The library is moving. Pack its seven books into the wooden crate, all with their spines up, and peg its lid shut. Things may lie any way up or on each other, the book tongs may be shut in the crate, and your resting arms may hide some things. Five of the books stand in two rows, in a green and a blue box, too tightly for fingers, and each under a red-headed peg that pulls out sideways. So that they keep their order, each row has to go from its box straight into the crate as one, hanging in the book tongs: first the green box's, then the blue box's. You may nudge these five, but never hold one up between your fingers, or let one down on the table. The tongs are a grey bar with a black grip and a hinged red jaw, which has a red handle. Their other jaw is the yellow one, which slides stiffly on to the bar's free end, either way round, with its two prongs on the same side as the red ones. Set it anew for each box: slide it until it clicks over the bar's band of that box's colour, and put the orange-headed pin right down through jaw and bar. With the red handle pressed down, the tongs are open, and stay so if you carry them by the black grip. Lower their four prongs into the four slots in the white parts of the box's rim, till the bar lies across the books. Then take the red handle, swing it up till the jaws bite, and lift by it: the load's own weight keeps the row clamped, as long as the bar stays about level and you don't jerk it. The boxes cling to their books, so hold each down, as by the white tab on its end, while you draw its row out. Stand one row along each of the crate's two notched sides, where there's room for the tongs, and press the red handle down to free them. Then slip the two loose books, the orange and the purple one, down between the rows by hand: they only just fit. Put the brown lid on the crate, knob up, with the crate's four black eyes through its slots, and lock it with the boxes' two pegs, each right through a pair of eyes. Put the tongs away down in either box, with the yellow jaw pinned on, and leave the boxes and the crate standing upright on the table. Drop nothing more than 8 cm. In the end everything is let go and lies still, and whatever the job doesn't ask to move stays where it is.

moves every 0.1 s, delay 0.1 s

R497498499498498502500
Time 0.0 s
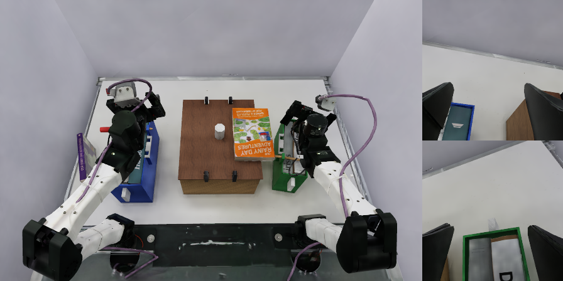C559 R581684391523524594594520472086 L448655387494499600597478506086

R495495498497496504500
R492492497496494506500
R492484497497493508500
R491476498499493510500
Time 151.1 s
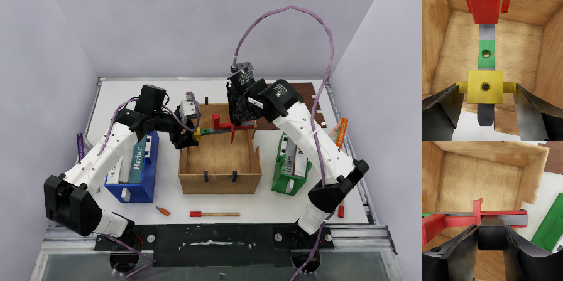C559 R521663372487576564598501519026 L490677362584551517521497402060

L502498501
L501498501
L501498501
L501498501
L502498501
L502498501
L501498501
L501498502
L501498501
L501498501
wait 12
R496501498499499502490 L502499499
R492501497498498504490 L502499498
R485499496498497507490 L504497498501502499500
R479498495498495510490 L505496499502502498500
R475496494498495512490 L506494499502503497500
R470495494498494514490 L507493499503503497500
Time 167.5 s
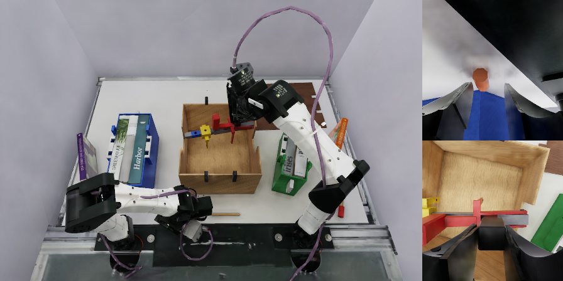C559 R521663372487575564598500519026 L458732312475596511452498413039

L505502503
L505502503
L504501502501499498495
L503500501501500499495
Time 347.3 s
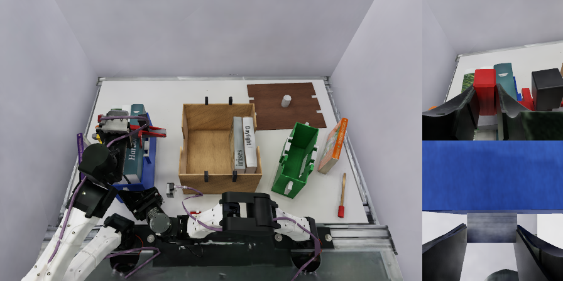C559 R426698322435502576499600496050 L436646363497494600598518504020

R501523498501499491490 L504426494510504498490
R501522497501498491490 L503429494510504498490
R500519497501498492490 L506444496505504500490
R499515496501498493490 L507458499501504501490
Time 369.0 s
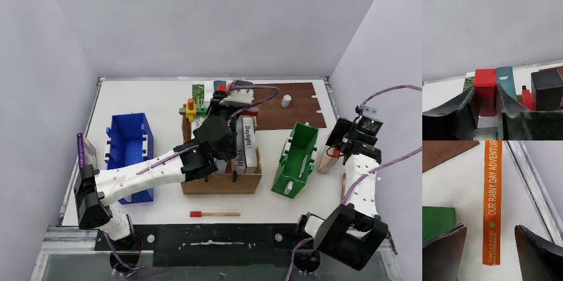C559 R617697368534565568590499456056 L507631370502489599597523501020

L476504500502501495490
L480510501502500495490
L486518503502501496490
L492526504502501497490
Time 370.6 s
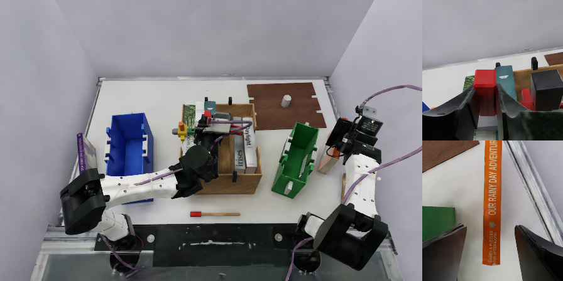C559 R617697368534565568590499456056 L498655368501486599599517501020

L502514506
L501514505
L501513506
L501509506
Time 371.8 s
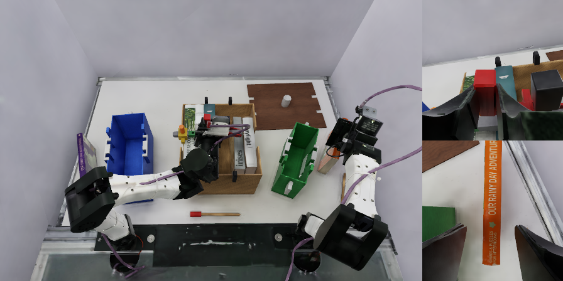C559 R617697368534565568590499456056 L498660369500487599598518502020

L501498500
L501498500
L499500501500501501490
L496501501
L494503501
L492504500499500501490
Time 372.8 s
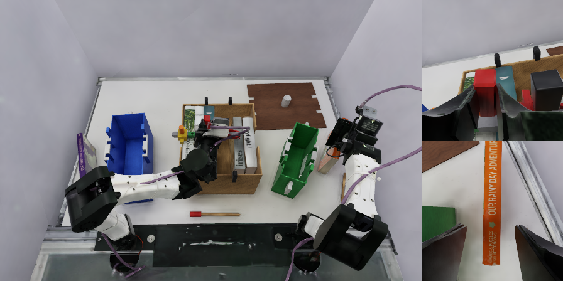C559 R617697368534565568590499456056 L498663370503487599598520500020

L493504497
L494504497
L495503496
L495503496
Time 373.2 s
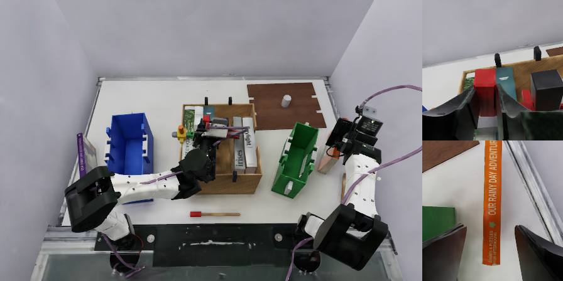C559 R617697368534565568590499456056 L497663371503486599598519500020

L494503496
L494503496
L494503497
L495502497
L495502498498497500490
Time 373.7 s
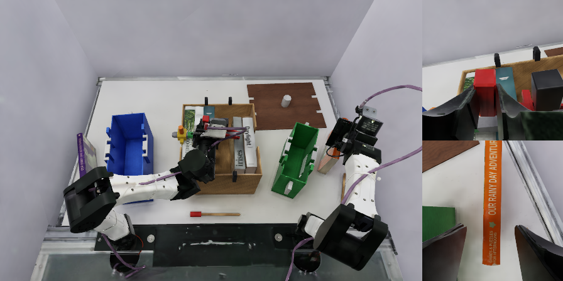C559 R617697368534565568590499456056 L497663370503486599599517499020

L495502499498497501490
L494502500499497501490
L495503500499497501490
L497502500
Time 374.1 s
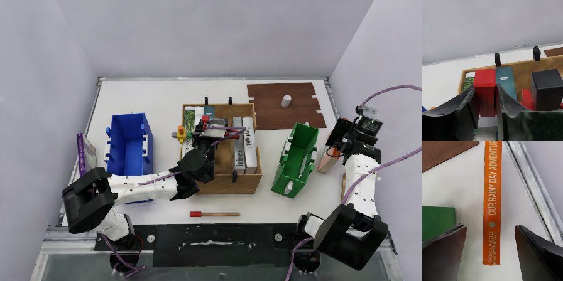C559 R617697368534565568590499456056 L497663370503487599599516499020

L497502500
L496505501499499498490
L495508501500500495490
L495511501500501492490
L497513501500503490490
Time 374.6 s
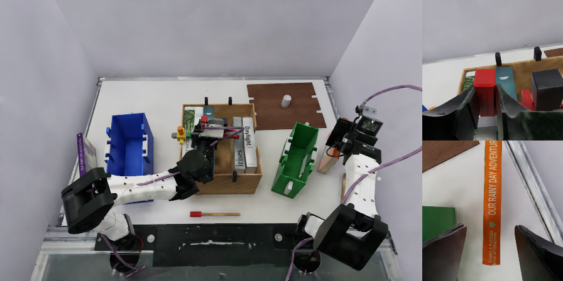C559 R617697368534565568590499456056 L495664370502486599599513500020

L499515503500503490490
L500517504500503490490
L502517504500503492490
L503517504500503492490
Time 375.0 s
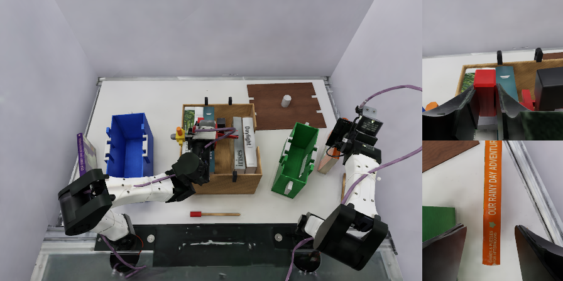C559 R617697368534565568590499456056 L493665369501486599600504500020

L503517504499504492490
L504517505499504492490
L505515504499504494490
L507511504500504496490
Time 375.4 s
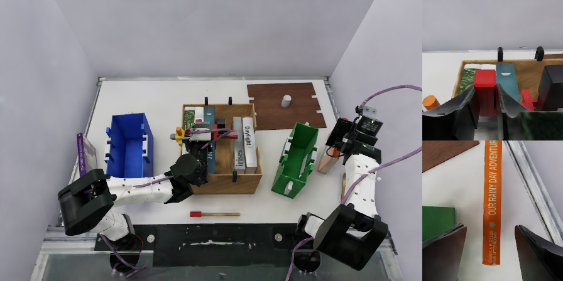C559 R617697368534565568590499456056 L492668370500486599600498500020

L508509504500504497490
L508508504500504497490
L508508504500504497490
L508508503500504498490
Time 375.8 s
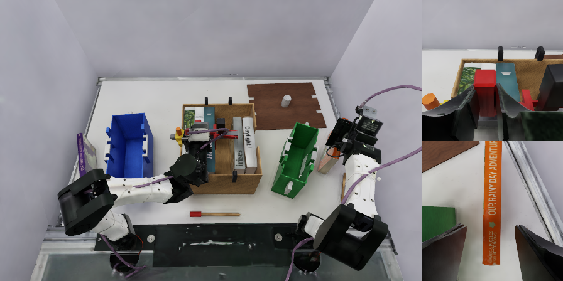C559 R617697368534565568590499456056 L491668370499486599600496500020

L509507502500504499490
L508506501500503501490
L507503501
L505500500
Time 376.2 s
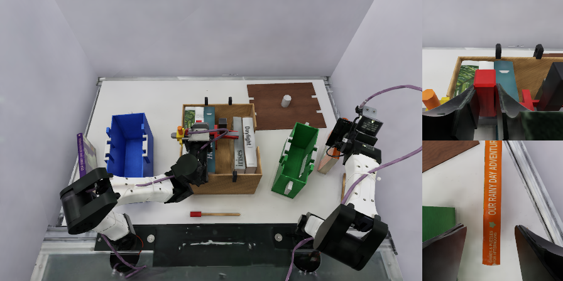C559 R617697368534565568590499456056 L492670371501486599600496498020

L504500499
L503500499
L503500500
L503500500
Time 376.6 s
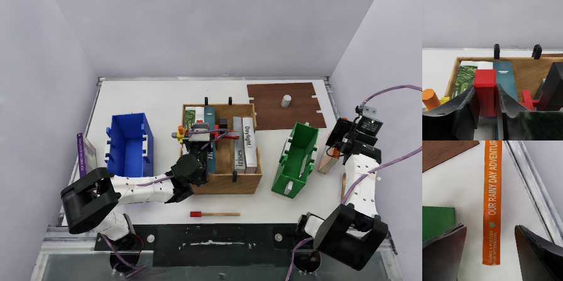C559 R617697368534565568590499456056 L493670371501486599600496498020

L502500500
L502500500
hold
L502500500500501500527
L502500500500501500527
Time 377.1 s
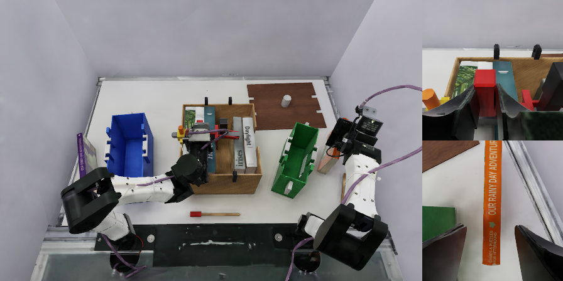C559 R617697368534565568590499456056 L493670371502486599600496498020

L501500500500501500525
L496501500
L494502500499496502500
L494502500499496502500
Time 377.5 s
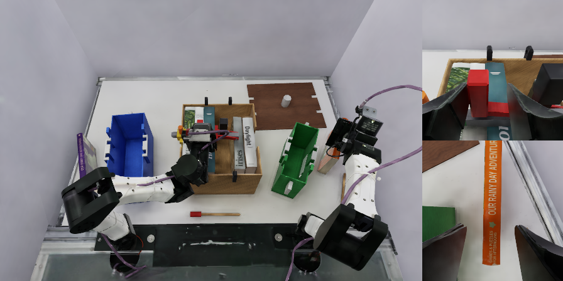C559 R617697368534565568590499456056 L495669371505485599600493494046

L494502500499496502500
L494495497499497502500
L495489494499497502500
L496483491
L497476488
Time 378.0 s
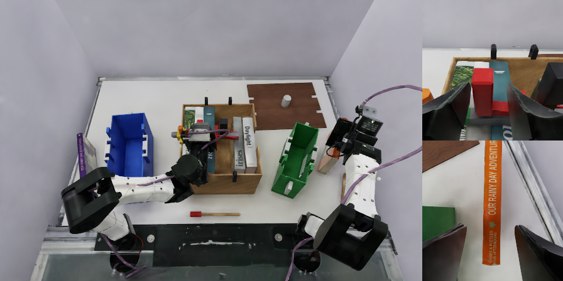C559 R617697368534565568590499456056 L493670370502486599600495497046

L500470488500501502500
L502469489500502504500
L504472493499503507500
L506477495499504509500
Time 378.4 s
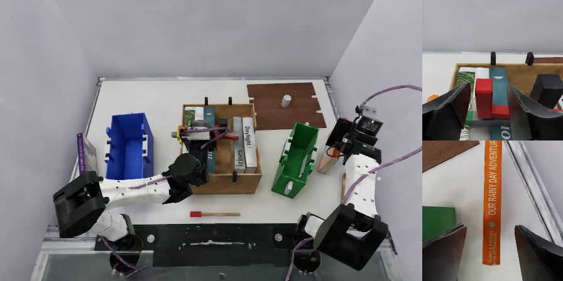C559 R617697368534565568590499456056 L494661368503485599600495496046

L508481497498506511500
L510483498498507512500
L512482498499509511500
L512481499499509511500
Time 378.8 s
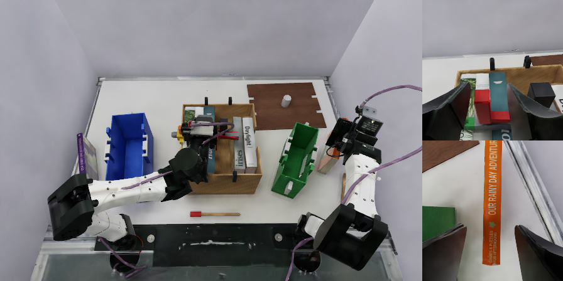C559 R617697368534565568590499456056 L496656368508488599600503493046

L511482500499510511500
L511482501499510511500
L510482501499510510500
L509483502499509510500
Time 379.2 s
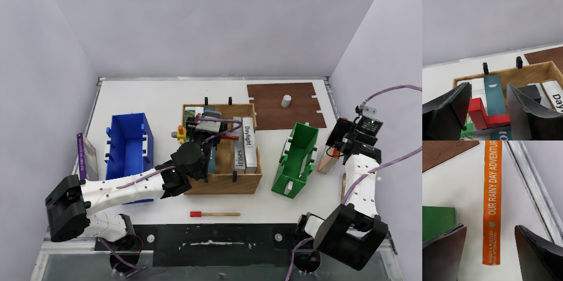C559 R617697368534565568590499456056 L500652367517490598598511484046

L508484503499509509500
L507484503499509509500
L507485503499509509500
L506485503499509509500
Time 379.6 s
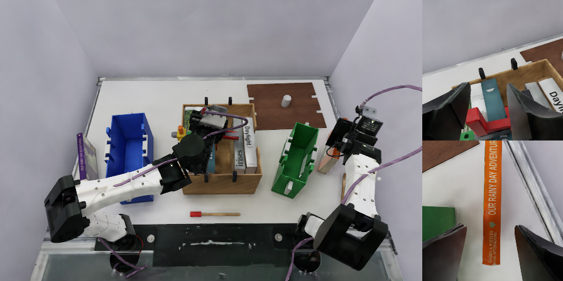C559 R617697368534565568590499456056 L502650369525494597596518477046

L506485502499509508500
L506486502499509508500
L507487503498509508500
L507487504498509509500
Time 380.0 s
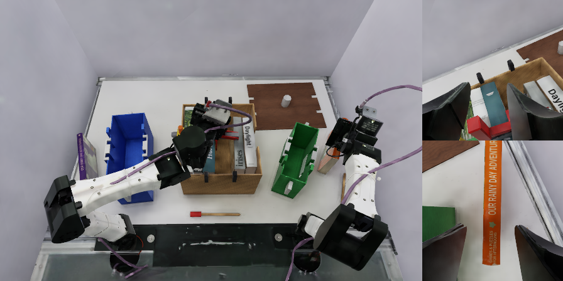C559 R617697368534565568590499456056 L505647370532497595592524470046

L507488505498509509500
L509492505497509510500
L510497506496510511500
L510499506496510512500
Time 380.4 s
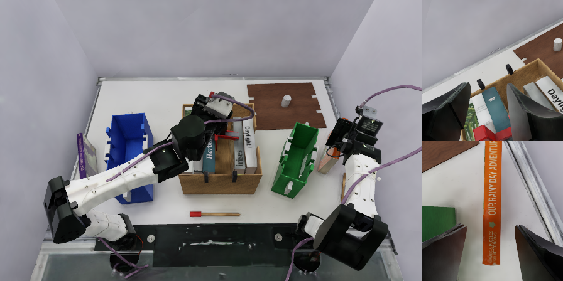C559 R617697368534565568590499456056 L506643372539501592588530463046

L510499507495511512500
L510498507495512513500
L510498507495514512500
L510499506495515513500
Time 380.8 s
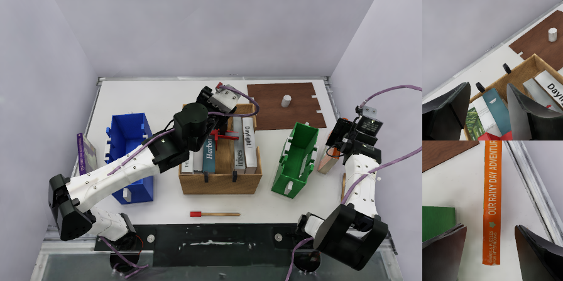C559 R617697368534565568590499456056 L509641374547510588581536453046

L510502505494517513500
L511502504493519513500
L511504502492521513505
L510506500491522513505
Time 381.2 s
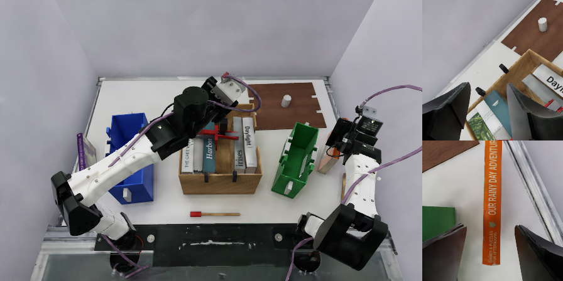C559 R617697368534565568590499456056 L511641377557520580569541440047

L509508494489523512500
L507510490488524511500
L505513486486524509500
L503515483485525508500
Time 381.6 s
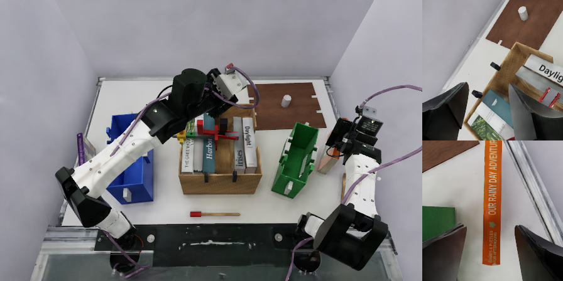C559 R617697368534565568590499456056 L512642378568534565552540425050

L502515482486522506500
L502513482487520504500
L502511483489516503500
L502507485491514502500
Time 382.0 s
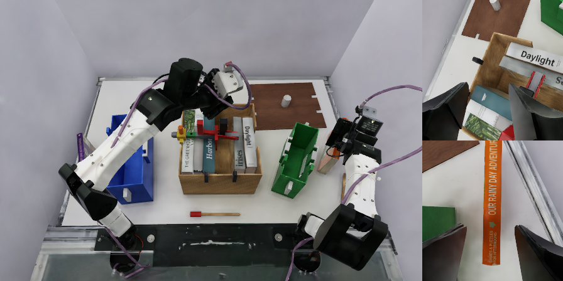C559 R617697368534565568590499456056 L512647374576545548537531412050

L501505488493513501500
L500505489493512501500
L499505490494511500500
L500505489494511500500
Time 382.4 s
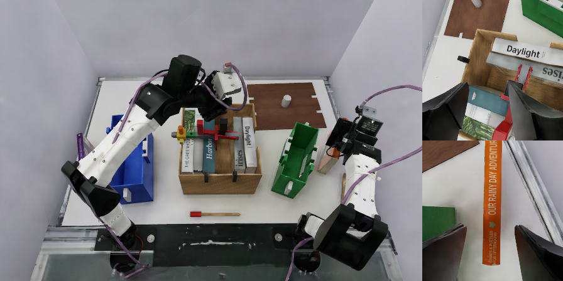C559 R617697368534565568590499456056 L512649372579549537528525407050

L500506489494512500500
L500506490493512499500
L501506491493512499500
L500506491493511498500
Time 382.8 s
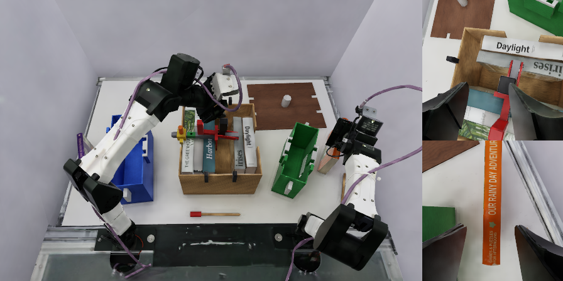C559 R617697368534565568590499456056 L511652371581551528520519404050

L501506490494512498500
L500505489494512498500
L500505490493512498500
L500506490493511497500
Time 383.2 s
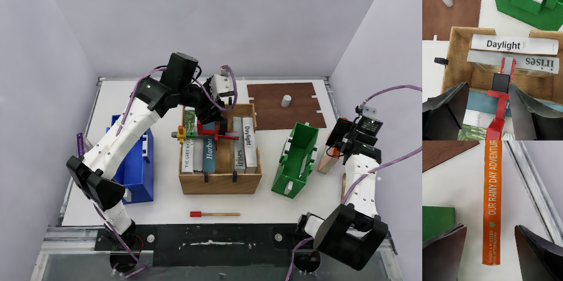C559 R617697368534565568590499456056 L511654369583552518512514402050

L500506490493511497500
L499506489492511496500
L500505490494509497500
L500506490493509497500
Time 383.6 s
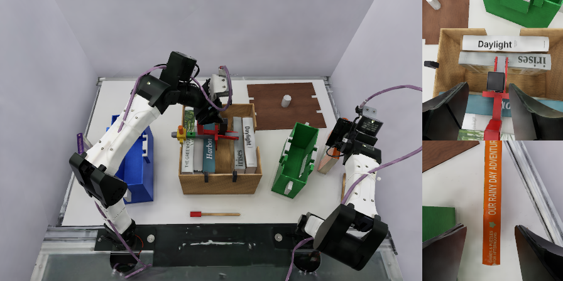C559 R617697368534565568590499456056 L511656368585551509506508401050

L499506490493509497500
L499505490494508497500
L499503492495506498500
L500501493496505498500
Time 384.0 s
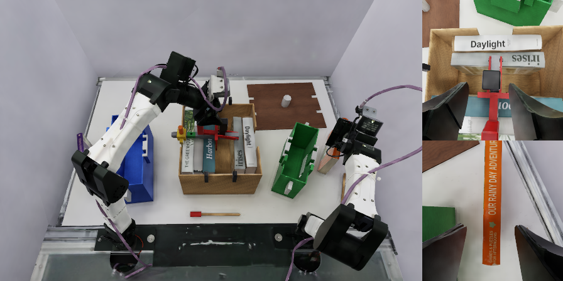C559 R617697368534565568590499456056 L510657367586550504502505400050

L500501493497504498500
L500500494497504498500
L500500495497503498500
L500500495498503499500
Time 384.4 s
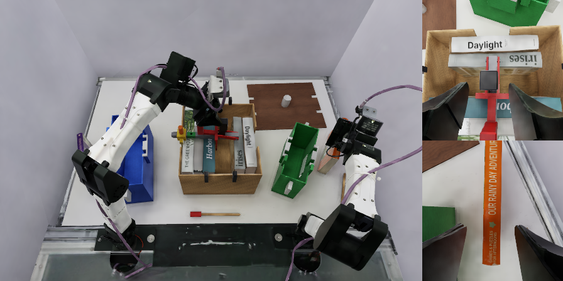C559 R617697368534565568590499456056 L510657366587549501499503400050

L500501497
L500501498
hold
hold
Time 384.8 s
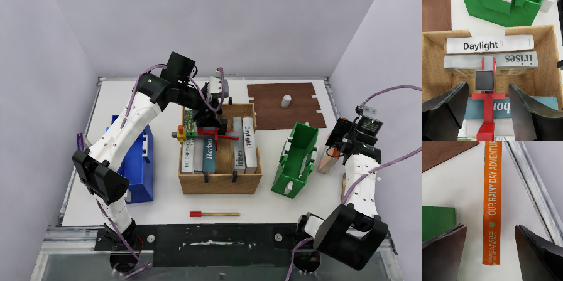C559 R617697368534565568590499456056 L511658365587549498497501400050

L500498501
L500498501
L500498501
L500498501
L500498501
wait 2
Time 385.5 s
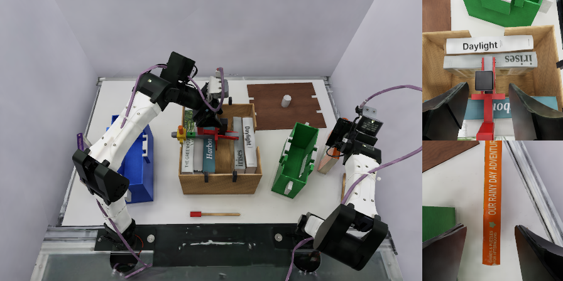C559 R617697368534565568590499456056 L511657365587549499497502400050

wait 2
L501505503498499504500
L502510506496498507500
L504516506497498507500
L504525503497498507500
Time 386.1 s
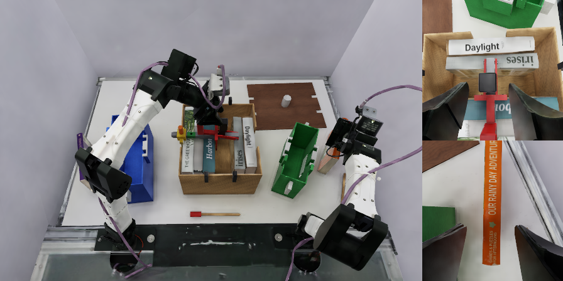C559 R617697368534565568590499456056 L512657368586550499498501400050

L503527499498499505500
L504525498498499504500
L505520498
L505510498
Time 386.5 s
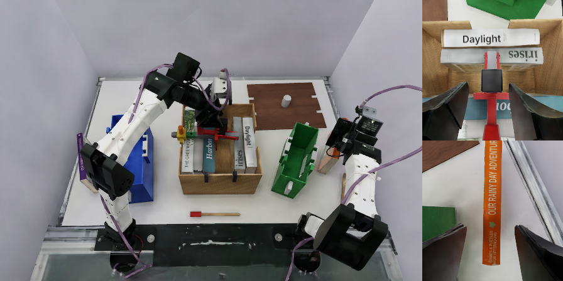C559 R617697368534565568590499456056 L511664368584554497499497400050

L506508497
L505508497
L505510496
L505510496
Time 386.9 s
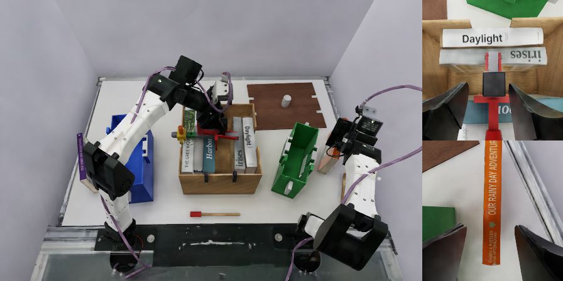C559 R617697368534565568590499456056 L512667369584554497499497400050

L504506496
L504502495
L503499495
L502498494
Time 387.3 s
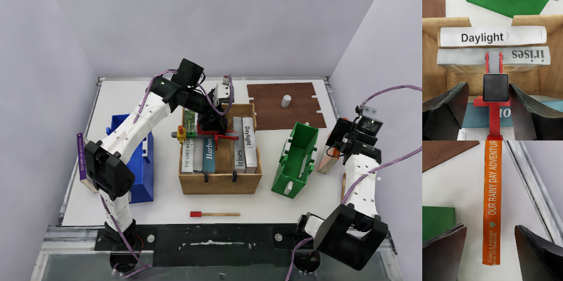C559 R617697368534565568590499456056 L513669369584554497498497400050

L501499494
L501499493
L501498494501499500494
L500495496502499500494
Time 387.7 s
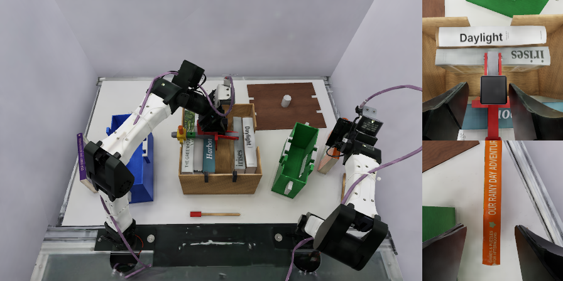C559 R617697368534565568590499456056 L514670368584555497499497400049

L500495499502499499495
L499498501
L500502501
L500504501
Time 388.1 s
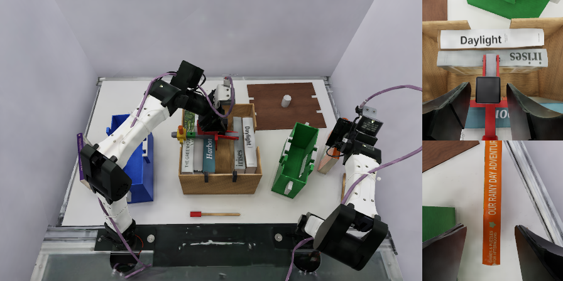C559 R617697368534565568590499456056 L514668367584554500500500400045

L500504501
L500503501
L500502501
L500502501
L500502501
L500502501499500501460
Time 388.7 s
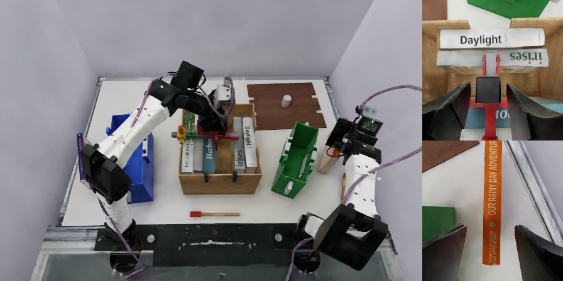C559 R617697368534565568590499456056 L514668367584554499500500400045

L500502501499500501460
L500502501499500501468
L500502501499501500477
L500502501499501500477
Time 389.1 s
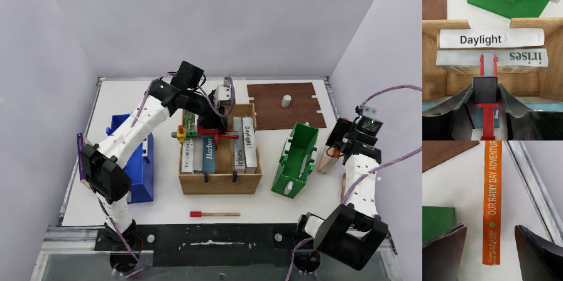C559 R617697368534565568590499456056 L514668367584554499500499400024

L500502501499501500477
hold
L501501499
hold
hold
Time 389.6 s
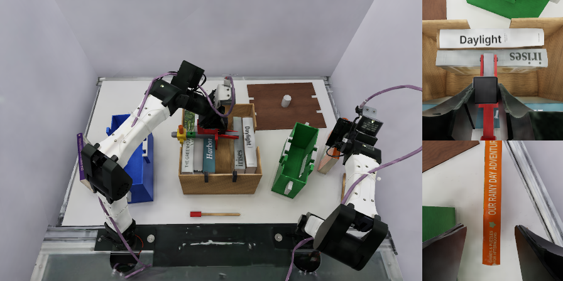C559 R617697368534565568590499456056 L514669367584554499500499400024

hold
hold
hold
hold
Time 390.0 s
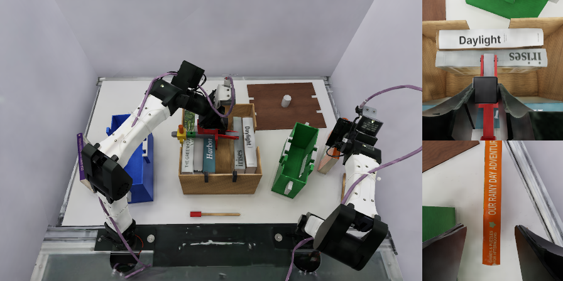C559 R617697368534565568590499456056 L514669367584554498499499400024

L501496499
L501492500501500499490
L501487500
L500483500
L500478500
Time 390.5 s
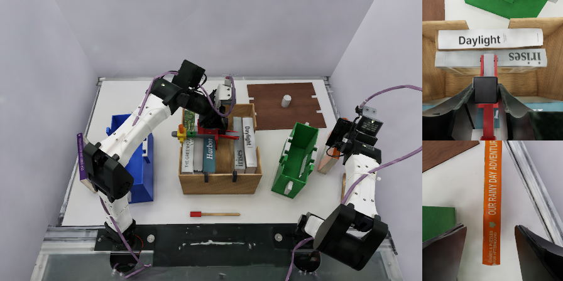C559 R617697368534565568590499456056 L514669367584555497499497400024

L499474499502499498490
L499469499503499498490
L499465499505499497490
L499462499505499496490
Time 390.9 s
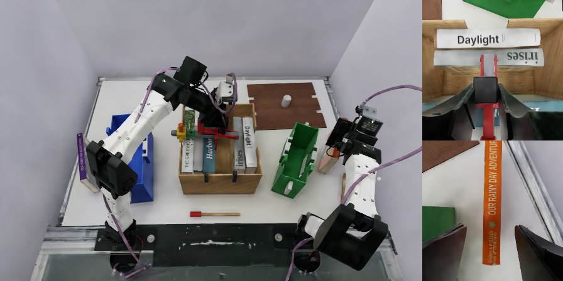C559 R617697368534565568590499456056 L514666368583556496499495400024

L499463499505499497490
L498463498504499497490
L499463498504499497490
L495464499504498498490
